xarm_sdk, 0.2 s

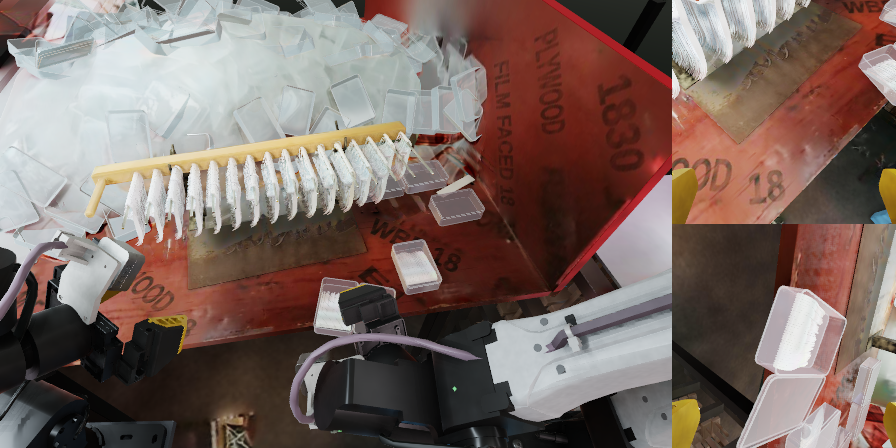R 128 -37 51, 71 26 -65, 61 22 76, 94. L 142 221 131, 67 -47 -58, -58 -82 0, 93. Camera -90 6 554, 64 -2 -77, -3 -100 1
right.set_servo_cartesian([128.1, -37.4, 51.3, 130.6, 0.0, 109.8])
right.set_gripper_position(850)
left.set_servo_cartesian([142.0, 220.6, 131.1, -179.9, -54.8, -35.3])
left.set_gripper_position(844)

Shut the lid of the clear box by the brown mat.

right.set_servo_cartesian([126.9, -42.8, 43.7, 130.6, 0.9, 109.5])
right.set_gripper_position(847)
left.set_servo_cartesian([142.1, 220.7, 131.2, -179.9, -54.8, -35.4])
left.set_gripper_position(847)
